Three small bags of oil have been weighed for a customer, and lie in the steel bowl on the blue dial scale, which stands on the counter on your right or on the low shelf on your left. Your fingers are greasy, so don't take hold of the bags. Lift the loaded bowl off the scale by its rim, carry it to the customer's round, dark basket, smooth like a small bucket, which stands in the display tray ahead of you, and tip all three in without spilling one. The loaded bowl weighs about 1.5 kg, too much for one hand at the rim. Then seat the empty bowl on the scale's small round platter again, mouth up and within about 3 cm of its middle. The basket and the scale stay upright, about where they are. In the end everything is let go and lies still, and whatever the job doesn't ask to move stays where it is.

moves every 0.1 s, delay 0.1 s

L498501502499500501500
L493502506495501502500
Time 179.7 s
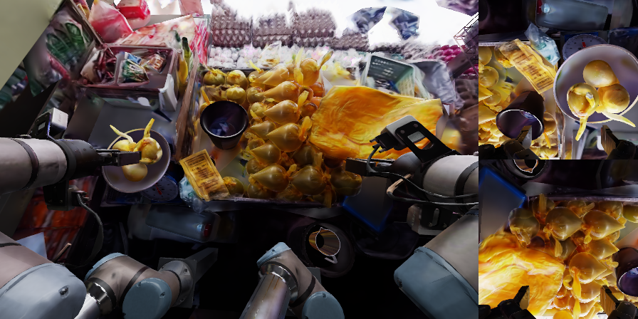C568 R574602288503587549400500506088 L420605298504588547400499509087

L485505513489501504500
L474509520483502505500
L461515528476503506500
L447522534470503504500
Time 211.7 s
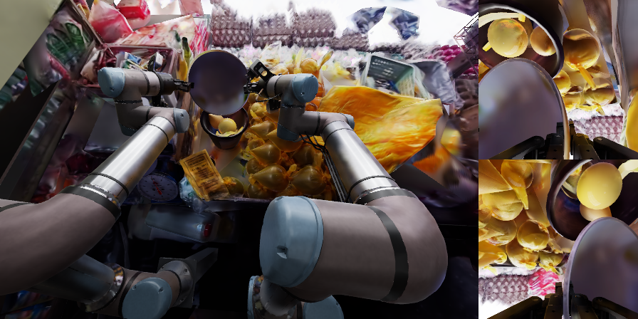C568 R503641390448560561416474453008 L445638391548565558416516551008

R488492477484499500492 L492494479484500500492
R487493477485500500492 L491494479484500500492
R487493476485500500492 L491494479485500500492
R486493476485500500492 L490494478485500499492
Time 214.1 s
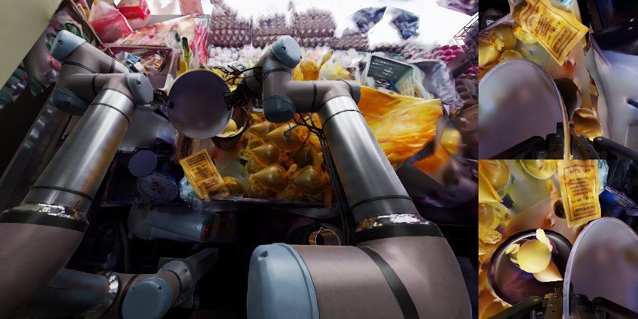C568 R485640361447583516416452475008 L427638363547587511415542532008

R482497479492500501492 L486497481492500500492
R482497480492500501492 L486497481492500500492
R482497480492500501492 L485498482492500500492
R481497480493499501492 L485498482493500500492
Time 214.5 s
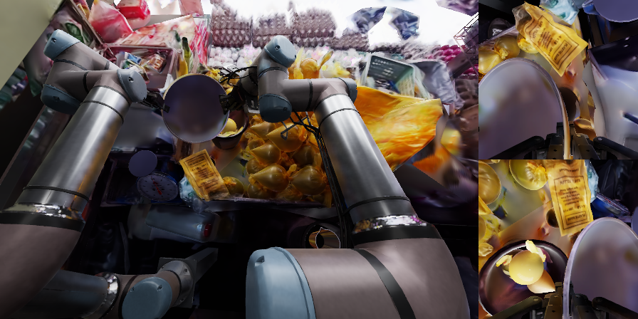C568 R480640356447584509416449479008 L423638358547588504415544529008

R481497481493499500492 L485499482493500500492
R481498481493499500492 L485499482493500500492
R480498481493499500492 L484500482493500500492
R480498480493499500492 L484500482493500500492
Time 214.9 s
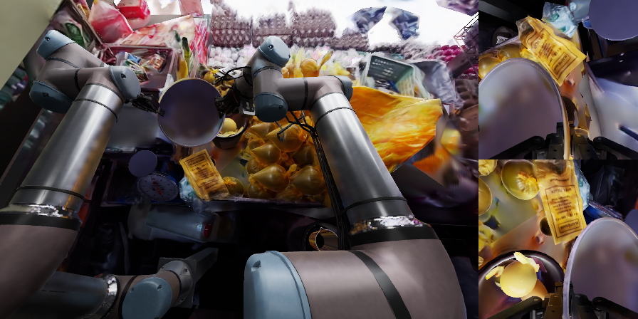C568 R477640352447585504416448482008 L420638354547588500415545526008

R480499480493500501492 L484500482493500500492
R480499480493500501492 L484500482493500500492
R484499484495500501492 L487500485494500500492
R483499484495500501492 L487500486495500500492
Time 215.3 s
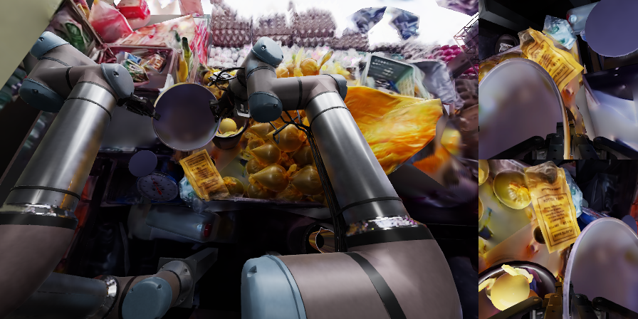C568 R472641347447585499417447485008 L415638349547588494415547523008

R483499484495499501492 L487500486495500500492
R482499483495499501492 L485501485495500500492
R481499482495499501492 L484501484495500500492
R480499482495499501492 L484501484495500500492
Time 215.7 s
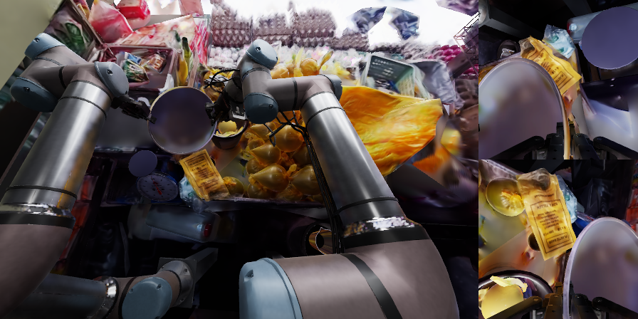C568 R469641344446584495417446487008 L412639346546588491415547522008

R480499482495500501492 L483501483495500500492
R479499482495500501492 L483501483494500500492
R479500482495500501492 L483501483494500500492
R483499484495500501492 L486501486495500500492
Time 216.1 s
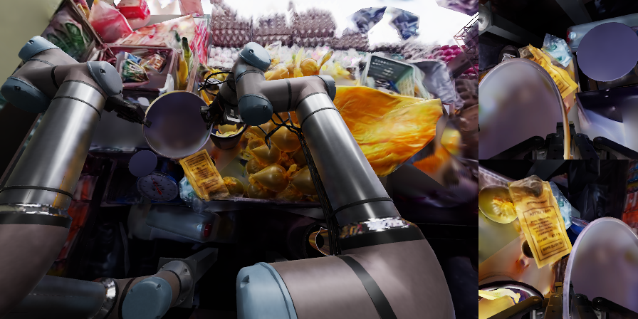C568 R465641340446584492417445489008 L408639342546588487414548519008

R483499485496499500492 L487501487496500500492
R484499486496499500492 L488501488496500500492
R484500487497499500492 L488501489497500500492
R485500488497499501492 L488501490497500500492
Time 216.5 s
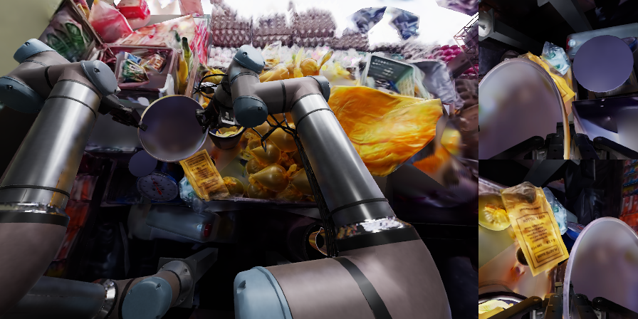C568 R461642336446583488417445491008 L404640339546587484414548517008

R485500489 L489501491
R486500490497500501492 L490501491497500499492
R487501490 L491501492
R488501491 L492501493
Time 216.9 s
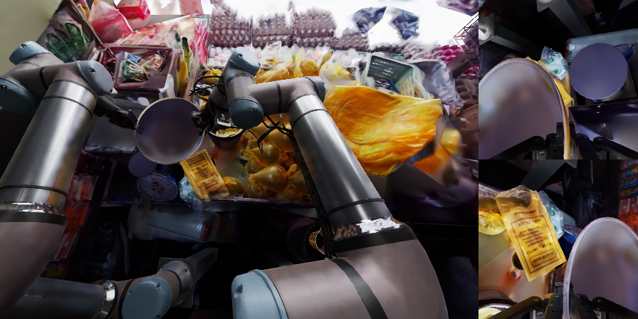C568 R459642334446583487417445492008 L401640337546587482414549516008

R489501491498500501492 L493500493498500500492
R490501492 L494500494
R491500493498500501492 L495500495
R492499494 L495499495498500500492
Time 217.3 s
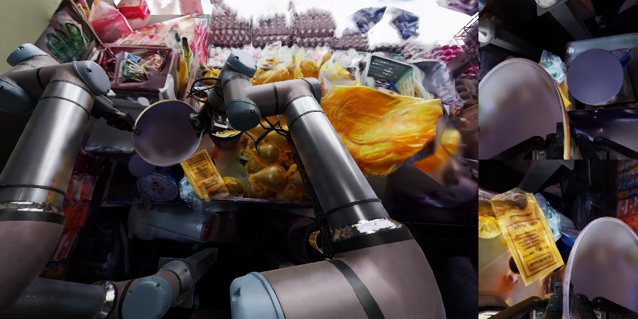C568 R456643332446583485417444493008 L399641335546587480414549516008

R492499494 L496499496
R493499494 L496499496
R493499495 L497500497
R494499495499499500492 L497500497
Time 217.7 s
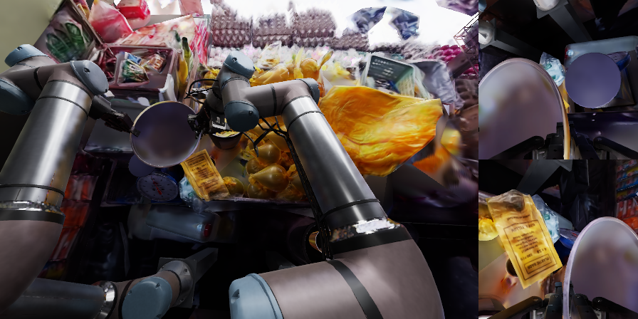C568 R455643331445582485417444494008 L398641334546586479414549515008

R494499496 L497499497
R494499496 L498499497499499500492
R494499496 L498499497
R495499496499500500492 L498500497
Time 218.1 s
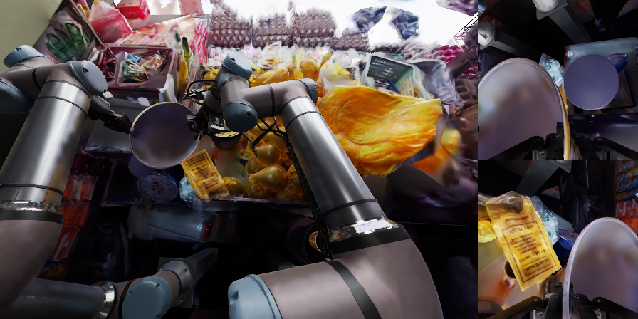C568 R454643331446582484417444494008 L397641333546586479414549515008

R495499496 L498500497
R495499496 L498500497
R495499496 L498499497
R495499496 L498499497499500499492
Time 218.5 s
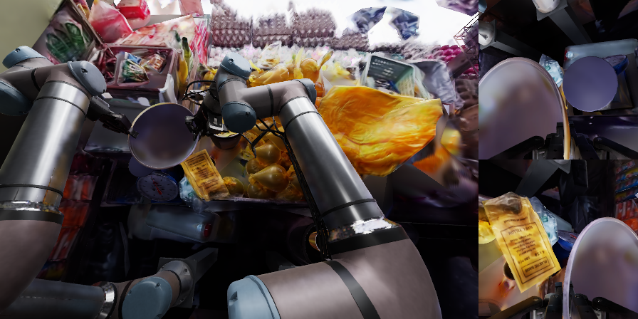C568 R454643330446582483417444495008 L396641333546586479414549514008

R495499496499499501492 L498499497
R495499497 L499499497
R496499498
R497499498
